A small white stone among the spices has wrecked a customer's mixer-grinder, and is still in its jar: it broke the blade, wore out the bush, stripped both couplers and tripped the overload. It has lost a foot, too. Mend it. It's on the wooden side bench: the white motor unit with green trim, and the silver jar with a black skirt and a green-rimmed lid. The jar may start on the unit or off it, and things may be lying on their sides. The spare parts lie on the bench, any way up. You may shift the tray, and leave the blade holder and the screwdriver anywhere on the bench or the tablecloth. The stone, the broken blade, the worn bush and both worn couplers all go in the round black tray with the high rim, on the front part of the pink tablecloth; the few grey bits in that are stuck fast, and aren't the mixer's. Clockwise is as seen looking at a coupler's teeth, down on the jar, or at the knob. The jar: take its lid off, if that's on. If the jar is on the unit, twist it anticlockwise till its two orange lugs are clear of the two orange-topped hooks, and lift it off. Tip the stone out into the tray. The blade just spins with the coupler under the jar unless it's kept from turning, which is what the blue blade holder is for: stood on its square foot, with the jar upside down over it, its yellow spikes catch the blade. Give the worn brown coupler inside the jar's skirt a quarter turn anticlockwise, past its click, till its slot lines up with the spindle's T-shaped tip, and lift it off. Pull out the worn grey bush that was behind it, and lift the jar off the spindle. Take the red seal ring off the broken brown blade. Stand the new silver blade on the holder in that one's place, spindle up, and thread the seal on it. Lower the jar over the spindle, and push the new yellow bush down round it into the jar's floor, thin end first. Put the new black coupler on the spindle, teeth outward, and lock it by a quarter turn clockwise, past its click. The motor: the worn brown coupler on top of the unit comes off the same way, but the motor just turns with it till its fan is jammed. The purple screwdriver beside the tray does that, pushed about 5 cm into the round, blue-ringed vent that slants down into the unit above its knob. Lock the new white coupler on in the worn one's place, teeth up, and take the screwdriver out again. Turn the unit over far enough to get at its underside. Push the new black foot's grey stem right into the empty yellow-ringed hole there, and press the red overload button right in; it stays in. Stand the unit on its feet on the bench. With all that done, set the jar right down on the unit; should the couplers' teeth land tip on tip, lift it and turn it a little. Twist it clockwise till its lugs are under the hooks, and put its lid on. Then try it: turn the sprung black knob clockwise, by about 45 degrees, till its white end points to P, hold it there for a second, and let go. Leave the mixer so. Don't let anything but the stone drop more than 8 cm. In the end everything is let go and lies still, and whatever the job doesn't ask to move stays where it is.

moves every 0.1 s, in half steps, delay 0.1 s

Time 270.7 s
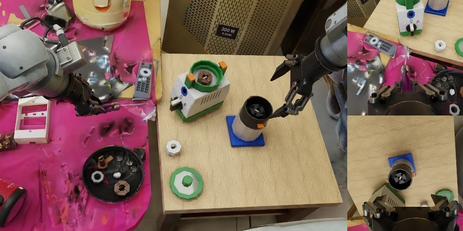C558 R577670363472596509482504402096e667568305 L488691367538589527544508410019e417584278

R537516468495522511500 L554454492496490522490
R532520469495520511500 L555454495498494519490e542434548
R513510482497510505500e510490474 L548458496500496520490e572386555
R503502493e484464491 L533468491498492523490
